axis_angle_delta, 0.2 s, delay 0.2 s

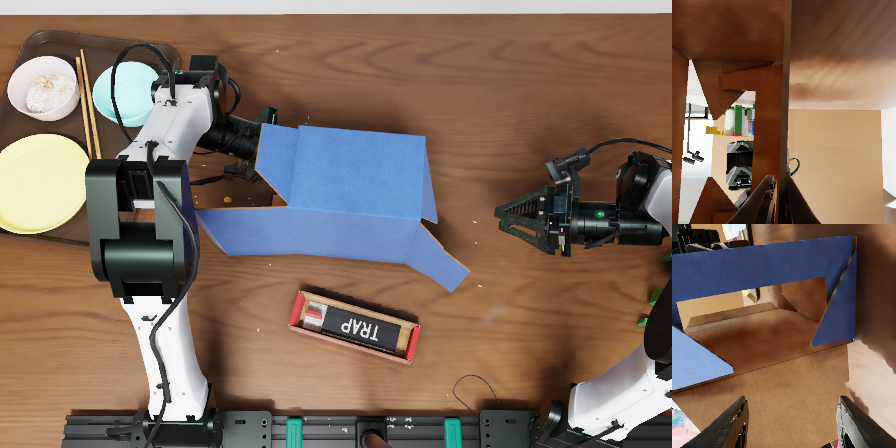R 295 -188 138, 17 91 -37, -15 -35 -92, 40. L 401 95 116, -7 -87 -48, 100 -9 2, 3. Camera 18 52 908, 33 1 -94, 0 -100 -1

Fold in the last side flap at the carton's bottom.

right position: 0.5 -0.9 0.2; rotation: -0.32 -0.93 0.21 3.3; gripper: 4.0
left position: -0.5 0.5 -2.1; rotation: 0.96 0.19 -0.19 5.1; gripper: 0.0
